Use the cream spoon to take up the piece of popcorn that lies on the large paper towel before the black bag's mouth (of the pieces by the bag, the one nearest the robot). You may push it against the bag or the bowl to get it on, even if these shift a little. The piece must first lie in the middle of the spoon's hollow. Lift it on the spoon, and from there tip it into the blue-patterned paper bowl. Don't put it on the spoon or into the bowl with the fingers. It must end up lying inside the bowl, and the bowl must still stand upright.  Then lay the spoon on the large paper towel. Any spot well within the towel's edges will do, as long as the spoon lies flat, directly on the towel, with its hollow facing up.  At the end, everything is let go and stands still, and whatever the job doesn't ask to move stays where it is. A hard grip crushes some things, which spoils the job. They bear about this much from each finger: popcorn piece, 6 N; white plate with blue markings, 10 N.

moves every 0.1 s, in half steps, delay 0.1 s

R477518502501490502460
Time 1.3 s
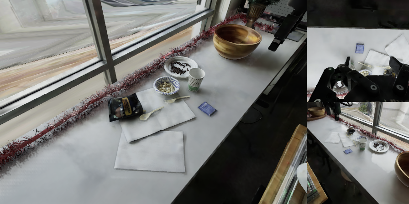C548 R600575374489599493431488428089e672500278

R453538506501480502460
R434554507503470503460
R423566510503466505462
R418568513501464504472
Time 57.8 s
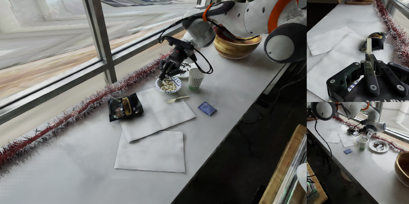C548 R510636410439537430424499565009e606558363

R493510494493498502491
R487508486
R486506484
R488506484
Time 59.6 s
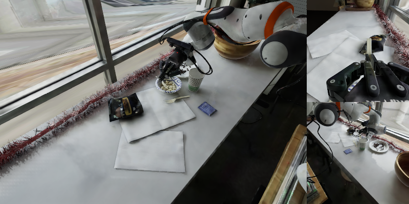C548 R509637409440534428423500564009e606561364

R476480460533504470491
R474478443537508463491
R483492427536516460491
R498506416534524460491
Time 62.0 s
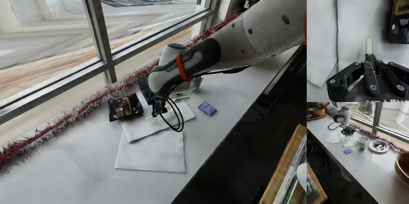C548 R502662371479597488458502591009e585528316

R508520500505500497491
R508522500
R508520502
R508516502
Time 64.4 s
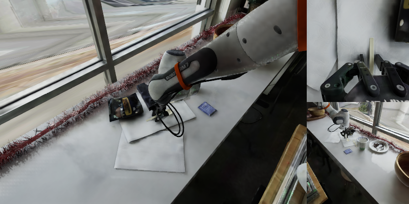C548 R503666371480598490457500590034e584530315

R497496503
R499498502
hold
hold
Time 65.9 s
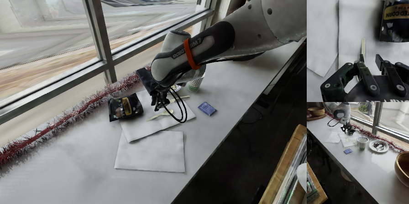C548 R503646375476597489456500590034e591521314

R521482493502504492500
R516504494503504490500
R511510497505504491500
R508508500505504491500
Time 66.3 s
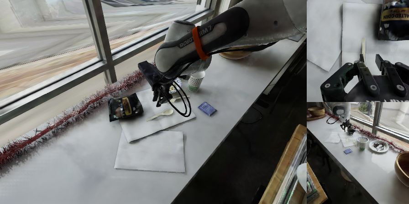C548 R505643374477597488456500590034e594517313

R504504501504504493500
R501502504
R500502506
R500504506
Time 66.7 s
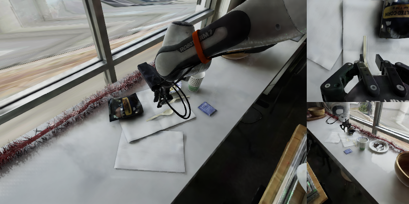C548 R505643373480597490457500590034e594517312

R499504504
R497504503
R496502501
R496500501
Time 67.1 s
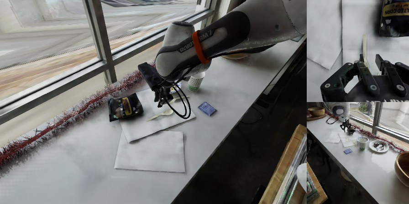C548 R506644374480598490458500591034e594517312

R494500500
R494498500
R494498500
R496500501
hold
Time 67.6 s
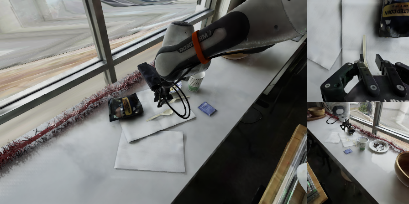C548 R505643374480598490457500591034e594518312

hold
hold
hold
hold
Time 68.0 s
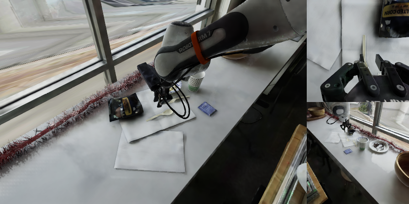C548 R505644374480598491457500590034e593518312

hold
hold
hold
hold
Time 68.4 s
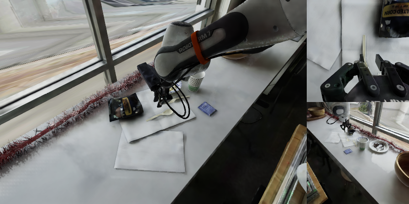C548 R505644374480598491457500590034e593518312

hold
hold
hold
hold
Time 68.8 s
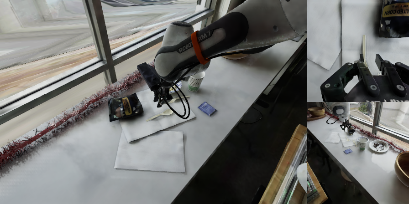C548 R505644374480598491457500590034e593518312

done
